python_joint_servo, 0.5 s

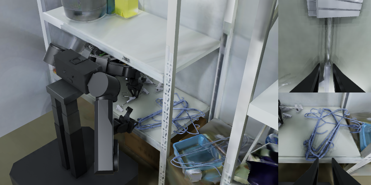R joints 40 35 34 -134 -7 -46 14, 194 -213 112, 91 2 -41, 2 -100 0, 23. L joints 54 -16 -77 74 85 55 -66, 460 60 15, -8 -17 -98, 7 -98 17, 23. Camera -833 -1286 1410, 57 57 -59, 71 -70 0
right.servo_j([0.701, 0.609, 0.598, -2.344, -0.125, -0.809, 0.250])
right.gripper.move(0.023)
left.servo_j([0.935, -0.285, -1.335, 1.297, 1.486, 0.963, -1.160])
left.gripper.move(0.023)

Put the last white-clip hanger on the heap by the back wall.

right.gripper.move(0.024)
left.servo_j([0.938, -0.287, -1.335, 1.304, 1.485, 0.967, -1.163])
left.gripper.move(0.000)
